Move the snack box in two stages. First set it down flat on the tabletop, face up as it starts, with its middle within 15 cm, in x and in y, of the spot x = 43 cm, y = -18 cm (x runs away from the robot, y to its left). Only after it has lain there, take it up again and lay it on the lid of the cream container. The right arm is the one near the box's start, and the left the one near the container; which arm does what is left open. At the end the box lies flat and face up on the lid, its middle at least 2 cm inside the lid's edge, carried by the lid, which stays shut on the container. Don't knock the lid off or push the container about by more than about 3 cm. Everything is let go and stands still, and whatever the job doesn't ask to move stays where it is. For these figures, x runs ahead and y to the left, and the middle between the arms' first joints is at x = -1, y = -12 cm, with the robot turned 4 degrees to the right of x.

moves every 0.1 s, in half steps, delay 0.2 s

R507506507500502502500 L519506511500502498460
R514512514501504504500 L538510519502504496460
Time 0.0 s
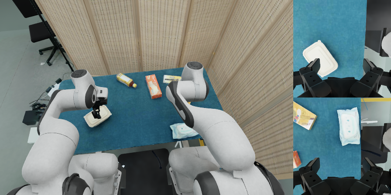C557 R550706369499600496506496400085e558618254 L426708358502600495509495401085e434618244

R527526528501508506500 L573520540503510492460
R539538541503512508500 L604530556503512490460
R550552553502514512500 L632542572504516488460
R555562560502516514500 L649548582504518486460
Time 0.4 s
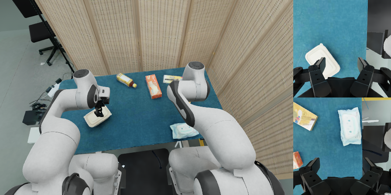C557 R551707370497600497504497400085e558618255 L430708361503600497506497400060e433618246

R557566562502516516500 L658550589502518484460
R556566564502516516500 L662552592502516484463
R556564566502516516500 L661552594502516484472
R555562570502518516500 L661552596502516484481
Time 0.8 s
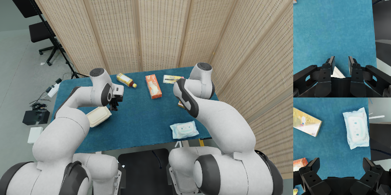C557 R559714378492600500495500400085e559614264 L451714371510600500496501400024e432614257

R557562572502518516500 L661554596502516484490
R557562572502516516500 L663554596502518484500
R559564572504516517500 L663554598502518484500
R559564572504516515500 L663556598502520484500
